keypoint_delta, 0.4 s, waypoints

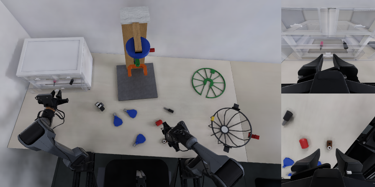R 177 1013 136, -2 100 2, 41 3 -91, 48. L -485 978 396, -5 38 92, 100 0 6, 29. Camera 1088, 2 93 37, 100 -2 0

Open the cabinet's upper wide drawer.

R501502498507502490504498498 L506500425468504496526503499
